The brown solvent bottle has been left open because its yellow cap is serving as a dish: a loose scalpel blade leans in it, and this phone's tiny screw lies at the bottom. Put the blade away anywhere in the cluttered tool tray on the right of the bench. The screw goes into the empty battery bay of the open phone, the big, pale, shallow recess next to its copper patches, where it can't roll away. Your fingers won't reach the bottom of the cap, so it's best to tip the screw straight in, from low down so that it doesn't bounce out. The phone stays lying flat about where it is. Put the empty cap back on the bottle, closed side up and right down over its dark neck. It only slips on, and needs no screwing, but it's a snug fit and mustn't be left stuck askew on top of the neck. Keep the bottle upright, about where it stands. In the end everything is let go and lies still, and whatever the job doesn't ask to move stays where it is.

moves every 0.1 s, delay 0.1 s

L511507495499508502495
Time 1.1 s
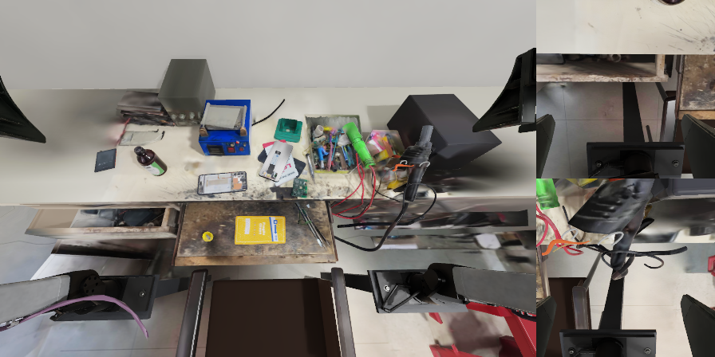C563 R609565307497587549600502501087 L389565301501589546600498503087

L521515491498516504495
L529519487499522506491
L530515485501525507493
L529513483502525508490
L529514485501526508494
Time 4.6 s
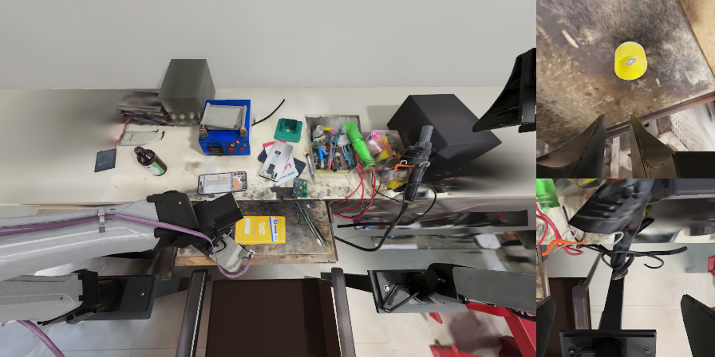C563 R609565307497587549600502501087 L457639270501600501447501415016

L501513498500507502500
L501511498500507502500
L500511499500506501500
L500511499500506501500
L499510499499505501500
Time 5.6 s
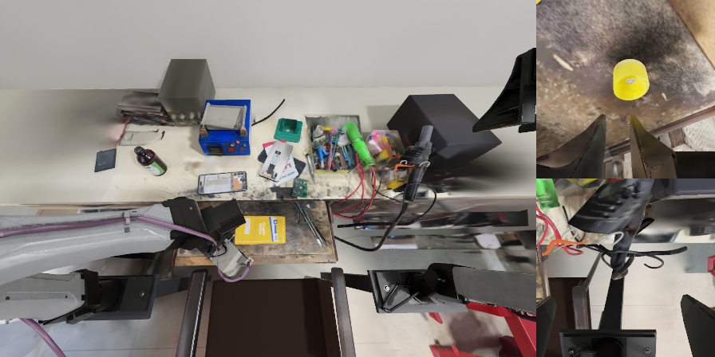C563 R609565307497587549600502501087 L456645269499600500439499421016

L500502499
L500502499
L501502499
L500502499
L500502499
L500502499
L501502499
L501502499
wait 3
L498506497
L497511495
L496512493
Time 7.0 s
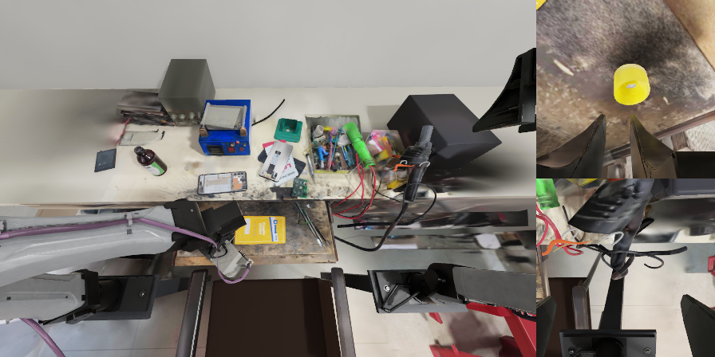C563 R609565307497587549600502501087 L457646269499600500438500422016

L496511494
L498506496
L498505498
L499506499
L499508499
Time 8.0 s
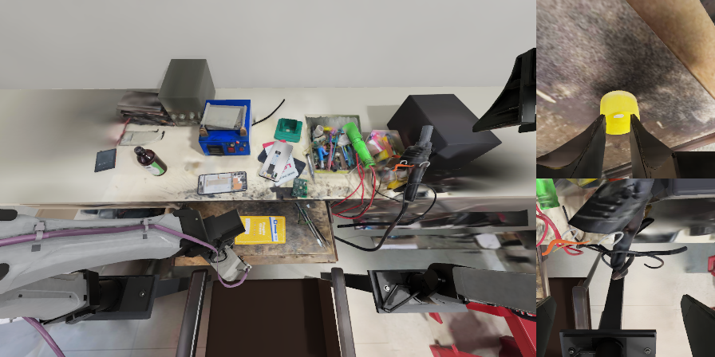C563 R609565307497587549600502501087 L455653267498600500437499423016

hold
L500502500
L500503500
L500504500
L499505499
L499506499
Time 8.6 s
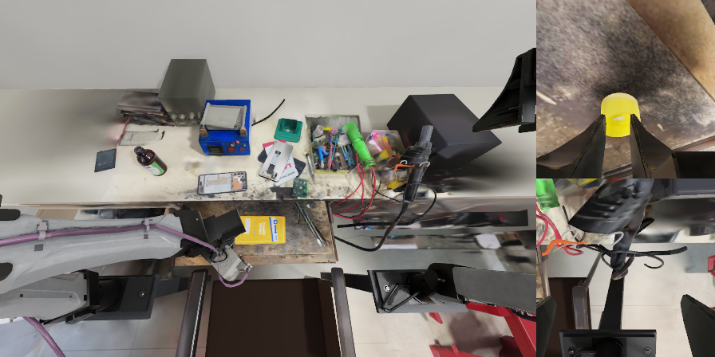C563 R609565307497587549600502501087 L456653267499600500437499422016

L500500500
L500500500500500500500
L500499500
L500498500
L500498499
L500497499
L500496499
L500496499
L501496500500500499494
L501496500500500499494
L501496500500500499492
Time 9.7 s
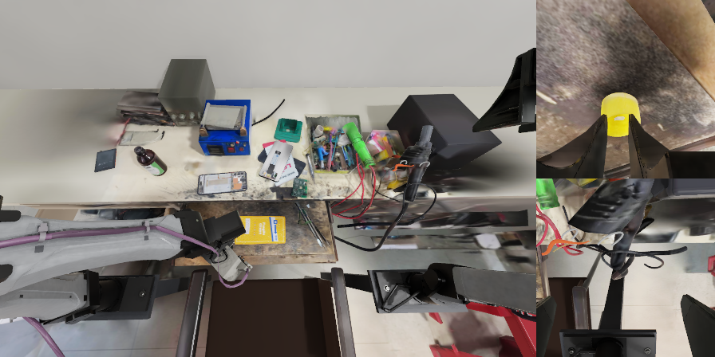C563 R609565307497587549600502501087 L456653267498600501437500422011

L501496500500500499494
L501496500500500499495
L501496500500500499495
L502496500
L502496500
L503496500500500498504
L503496500
L503496500
L503496500
L503496500
L502497500
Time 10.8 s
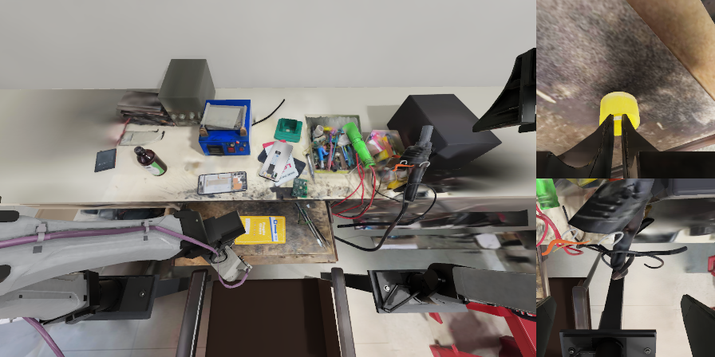C563 R609565307497587549600502501087 L456653267499600501437500422005

L502499500
hold
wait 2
L504490498
L509481497
L516472498
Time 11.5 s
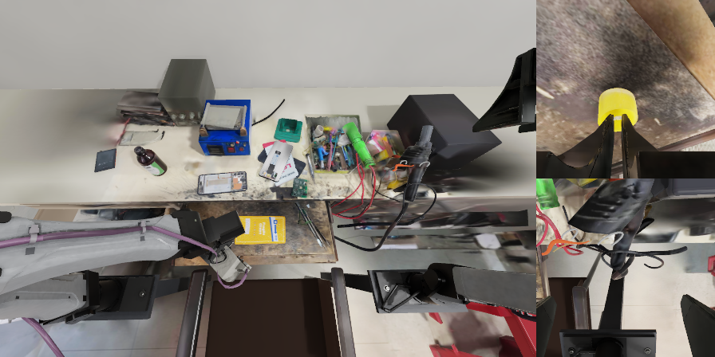C563 R609565307497587549600502501087 L454652266497600500437498422005

L525468501501499495500
L528467507501493489500
L530467512500489483500
L530466516499485480500
L529465518498483478500
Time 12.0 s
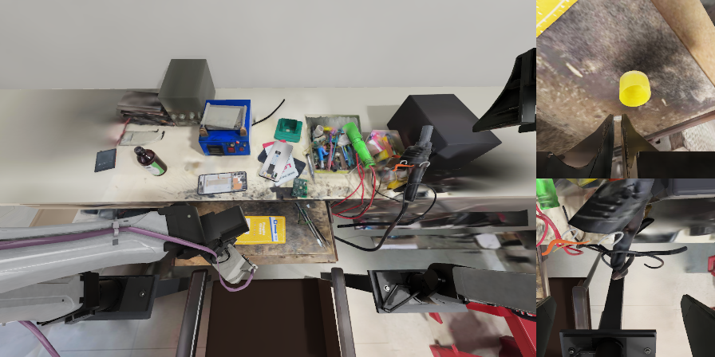C563 R609565307497587549600502501087 L462639268508600501442506419005

L528465519498482478500
L529464518498482477500
L531464519498482477500
L531465520497482477500
L531468521497482477500
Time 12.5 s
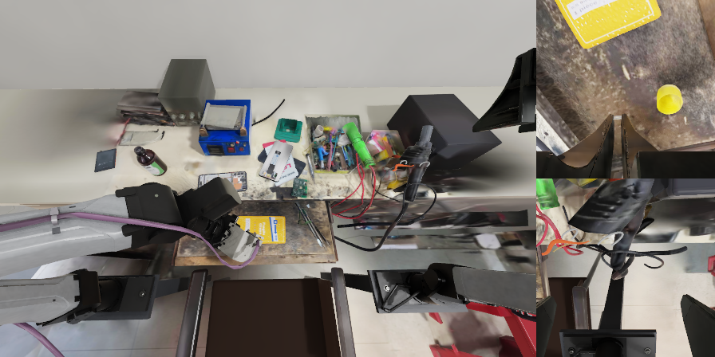C563 R609565307497587549600502501087 L471628273531595504461517410005

L530469521497482477500
L533471523497483479500
L536473526496484480500
L534476526496487483500
L535485527496488485500
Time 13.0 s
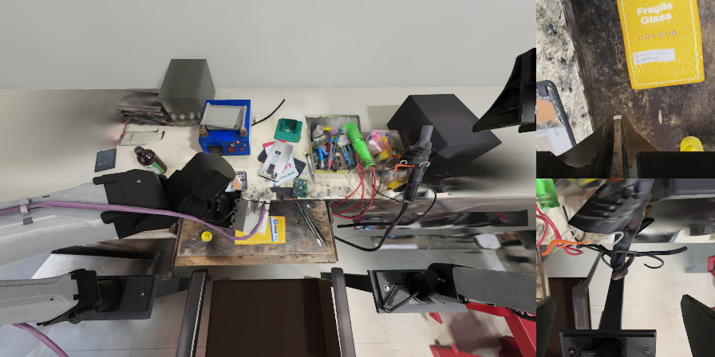C563 R609565307497587549600502501087 L483618282555582513486524404005

L536495528495488487500
L537498530495488488500
L525500523495490492500
L526498524496490491500
L531497528497490489500
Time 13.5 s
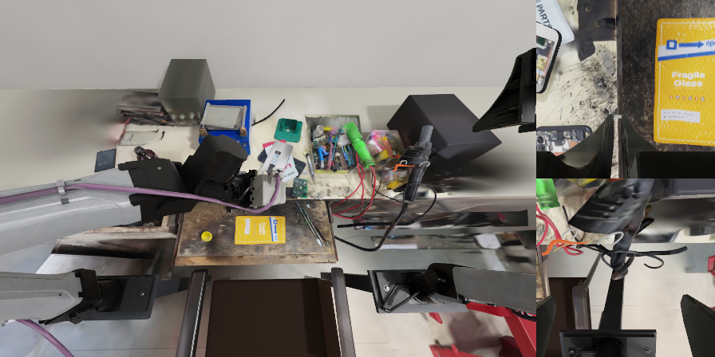C563 R609565307497587549600502501087 L496615290566573518502523403005

L537497533497488487500
L525501525496491491500
L524502525496490491500
L529499530497489490500
L536497536497488488500
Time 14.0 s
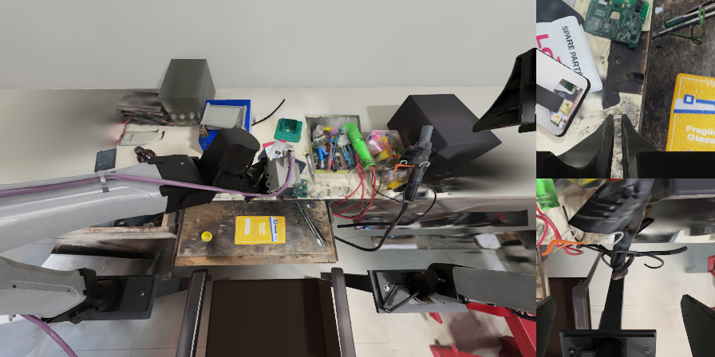C563 R609565307497587549600502501087 L507613298574563524514521403005

L524501529497490492500
L523503530498489492500
L527501534498488490500
L534500539498486488500
L522504531498488492500
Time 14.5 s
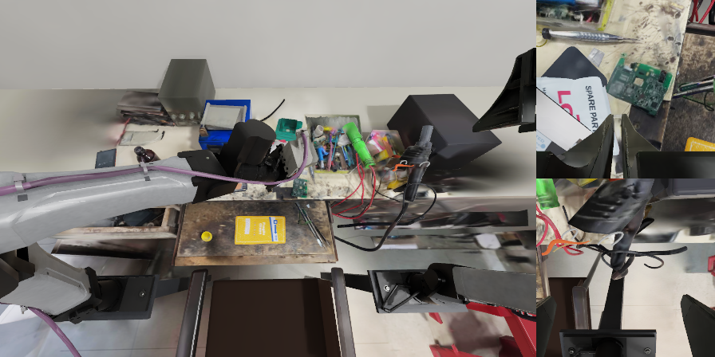C563 R609565307497587549600502501087 L522610307581550531527515405005

L522505531498488492500
L526502534498487490500
L533500538498486488500
L522505529498488492500
L523509529498488492500
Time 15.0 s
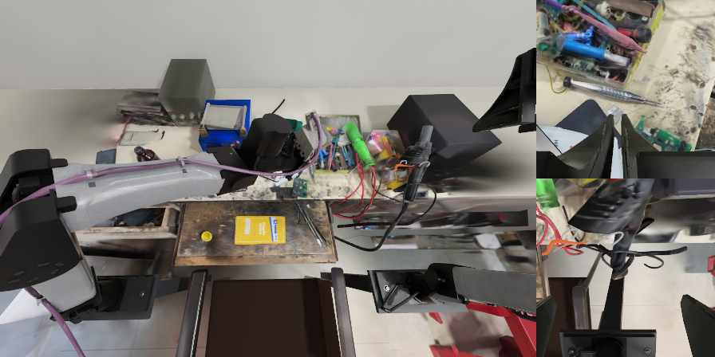C563 R609565307497587549600502501087 L532609315583540539538510408005

L528510532498488491500
L530511534498488491500
L527519530498490493500
L524522526498491495500
L522522523499493496500
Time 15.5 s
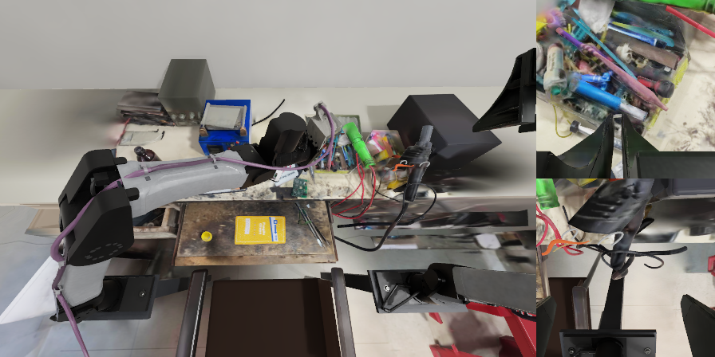C563 R609565307497587549600502501087 L543612326582532547549503413005

L515517516499494497500
L512516513499495498500
L513514512500496498500
L513515512500496498500
L511519510500496499500
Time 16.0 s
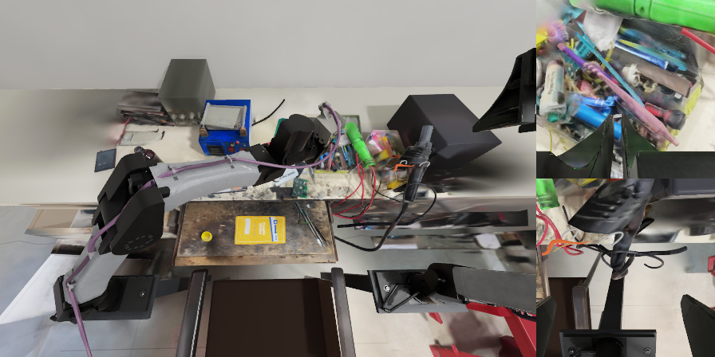C563 R609565307497587549600502501087 L548614330582529550552501415005

L509519509499496499500
L509518509499496499500
L509516509500496499500
L509516509500497499500
L507516508500497500500
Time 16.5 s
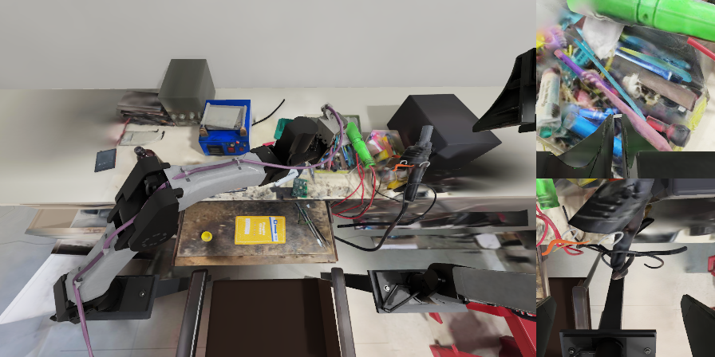C563 R609565307497587549600502501087 L551617332581527551553500415005

L504515506
L503514505
L502514505
L502514505
L502515505
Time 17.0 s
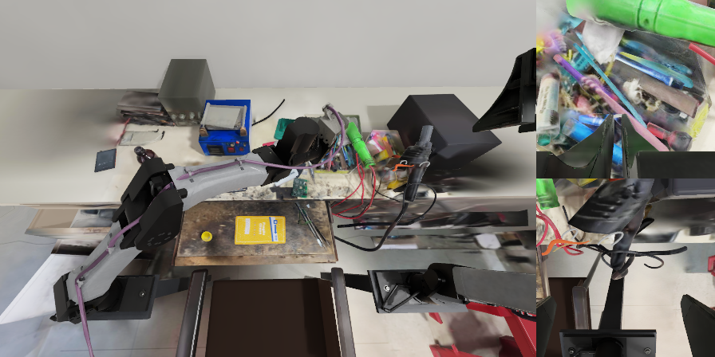C563 R609565307497587549600502501087 L552617333581527552553500415005

L502515504
L502514504
L502515504
L502515504
L502515504
L502515504
L502515504
L501514503
L500508503
L500502502
L501497501
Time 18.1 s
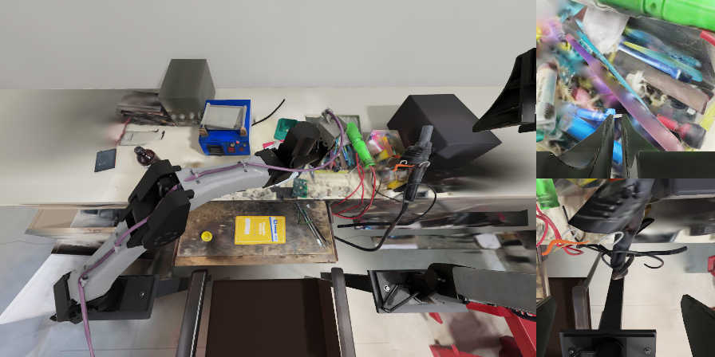C563 R609565307497587549600502501087 L552621333580528553555500416005

L501497501
L501497501
L501497501
L501497501
L501498501
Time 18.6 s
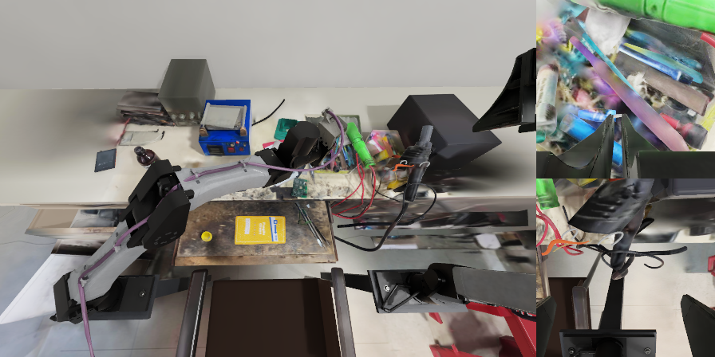C563 R609565307497587549600502501087 L552621334580528553555500417005

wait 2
L499502500
L499503500
L499506500
L499508500
L499512500
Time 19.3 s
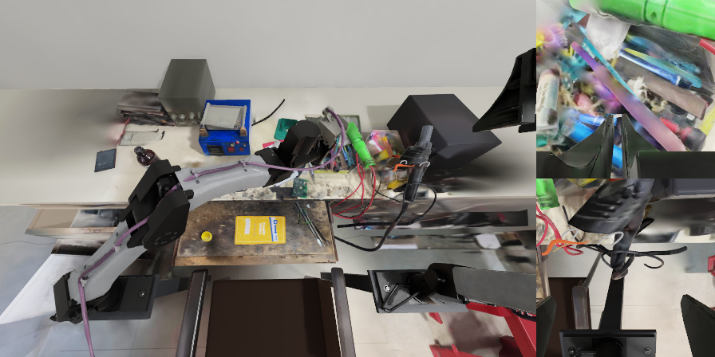C563 R609565307497587549600502501087 L552620334580527553555500417005

L499512500
L499510499
L498508499
L498506499499500500514
L498506499499500500514
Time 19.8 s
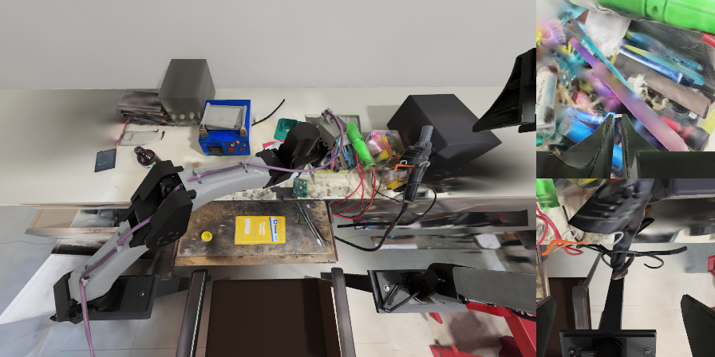C563 R609565307497587549600502501087 L553621334580527553555500417008

L498507499499500501510
L498507499
L498507499
L498507499
L498507499
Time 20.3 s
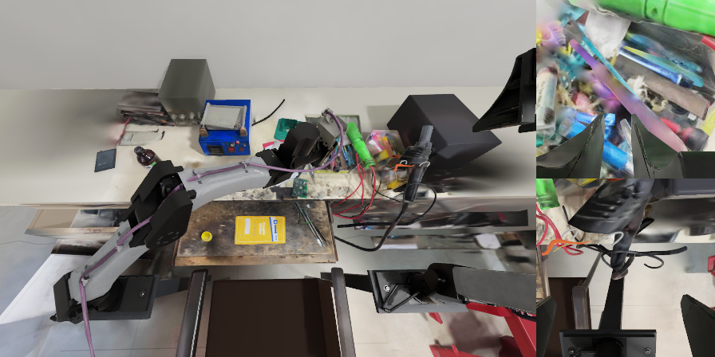C563 R609565307497587549600502501087 L553621334580527553555500417018

L498507499
L498507499
L498507499
L498507499
L498506499
L499503499
L500501500
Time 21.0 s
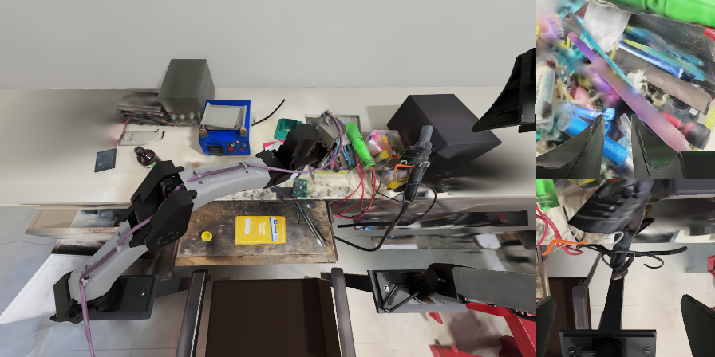C563 R609565307497587549600502501087 L552623334580528553555500417018

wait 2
R486504495501496500494 L492488495
R472509491501491501494 L484477490
R462511486501488501500 L478460487
R472504488502492501500 L483454490
R472504488503492501493 L480449492503502495505
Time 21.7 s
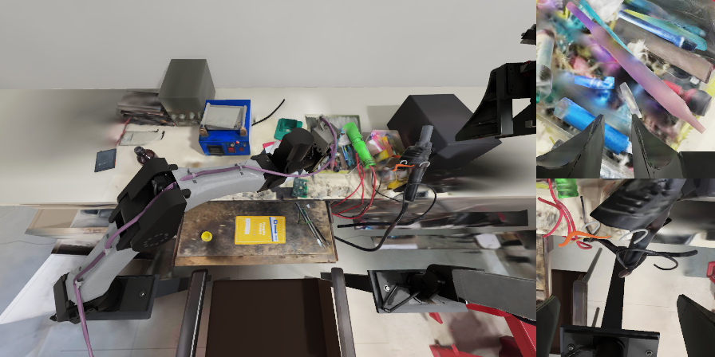C563 R600569304491588548599503514082 L546625330579533552555500417018

R468507488503492501493 L472447492504503494505
R462510485502489501500 L465443492504504494500
R474506488502494501500 L475444497504504493500
R475506489502494501493 L472444500505505493505
R471508488502493501493 L467449498505506494505
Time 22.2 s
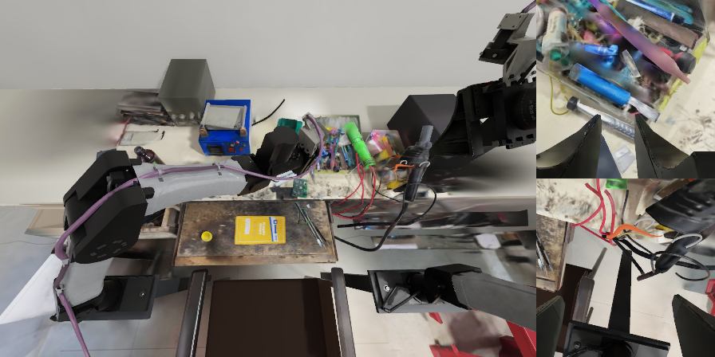C563 R587572300483586548596503527074 L537619325580532551554499416023

R463511485502490501500 L460453494504507495500
R475507488501494501500 L472453497505506494500
R476507489501495501493 L472452496505506493505
R472508489502494501493 L468453493505507494505
R464511486502491501500 L461454491505507495500
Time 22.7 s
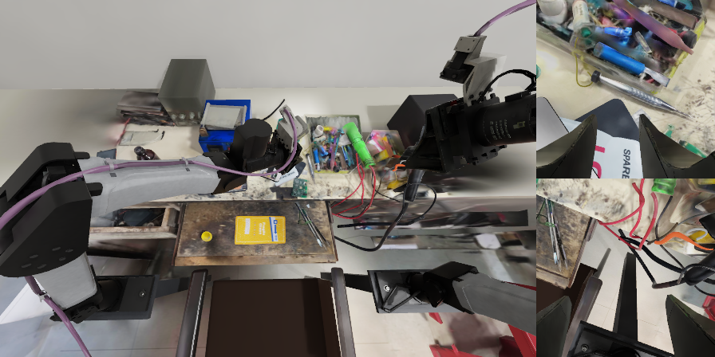C563 R573576295474585546590504543062 L523613322583532546550497413031

R476508489502494501500 L471455496506506494500
R477509490502495501494 L471454495506506494506
R473511490502493501494 L468458491505507494506
R466514487502491501500 L460459490505508495500
R477510490501494500500 L470460494506507495500
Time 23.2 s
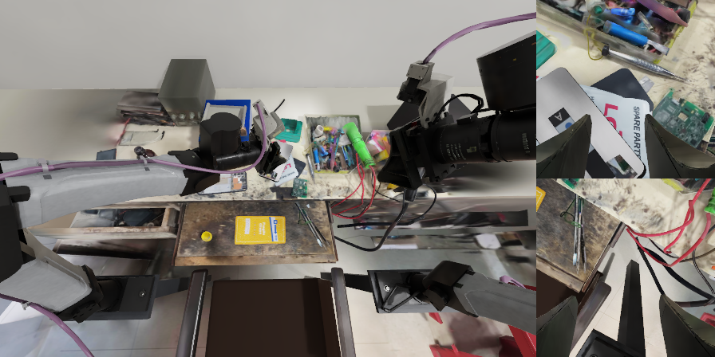C563 R560581291467584543583504555057 L511607320585530543546496411036

R477512491501496500500 L471459492506507494505
R473514493501496500500 L467463488505508495505
R467520490501495500500 L460463487505508496500
R477517493 L470464491505507496500
R478519494499498499500 L471464489506508495505
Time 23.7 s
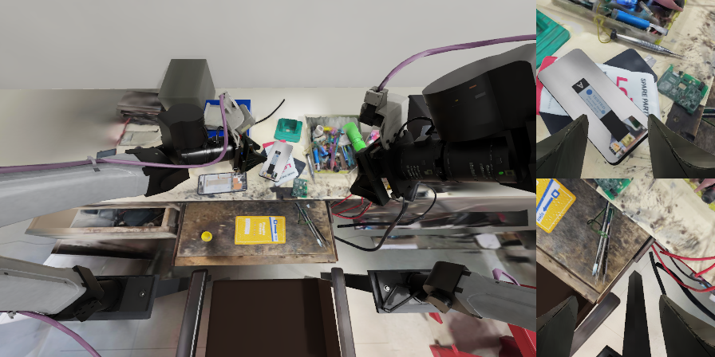C563 R547586287461582541576504565057 L497600318588527540542496409040

R474520495500497499500 L467467486505508496505
R467524492500494499500 L458467485504508496500
R478520493499497498500 L470467489505507496500
R478520494500497498500 L471467487506508495506
R473520495501496500500 L467471484505509496506
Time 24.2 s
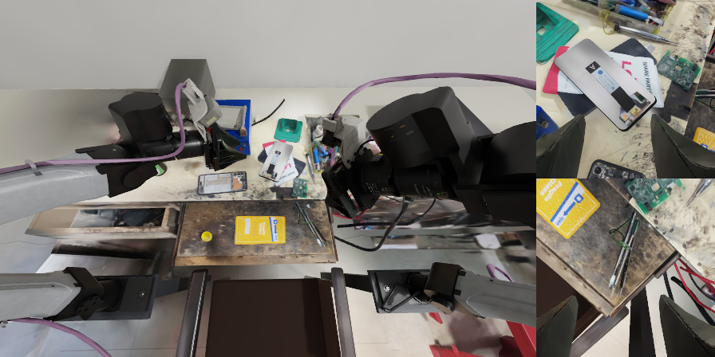C563 R536593284457582538570504571057 L485594315590525536538495408046

R467525492501494499500 L459470483505509497500
R479522493499497498500 L471469486506508496500
R478521493500497498500 L472468484507509496505
R473521494501496499500 L468472482506509496505
R467525492501494499500 L460471482506509496500
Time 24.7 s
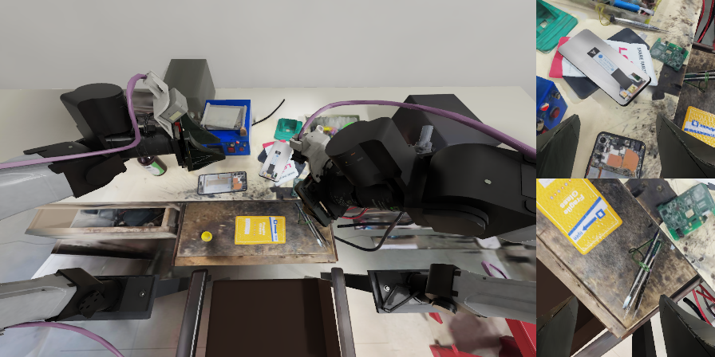C563 R524599282453581535564503577057 L472589312592524531533494406053

R479522493499496498500 L471472484507509496500
R479522493500496498500 L472472482507510496506
R473521493501495499500 L469473481506510497506
R466526490501493499500 L461468482508509496500
R477520493500495498500 L474465485511509495500
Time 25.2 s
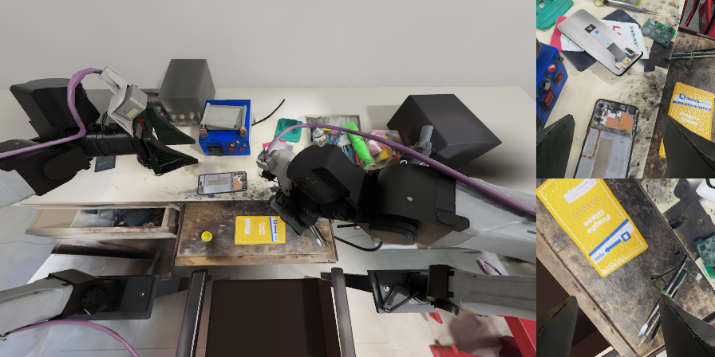C563 R510609278450581531556503583057 L456586308593524526529488405059

R476516495501495499500 L488465489513509495500
R469514495502494501500 L498469491512507496500
R460517493502491501500 L499473494510505497500
R470510495502493501500 L498474495509503497500
R468508496502493502500 L498475496509503497500
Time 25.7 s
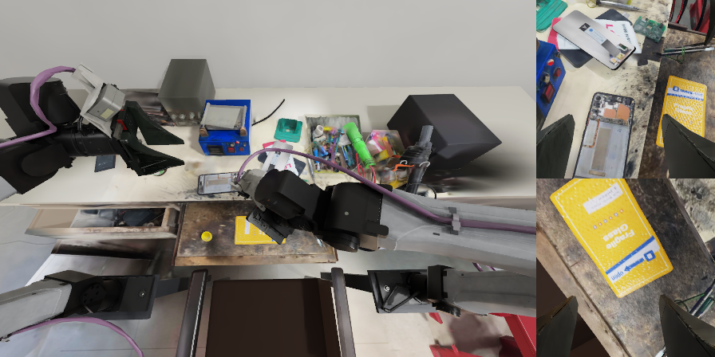C563 R502619276450582527550502587057 L453584307595521522525491403059

R463507495502492503500 L497475496508503497500
R455513492502490503500 L497475496508503498500
R468510492501492502500 L497475496508503498500
R468510492501491502500 L498475497509502498500
R462509493502491503500 L498475498509502497500
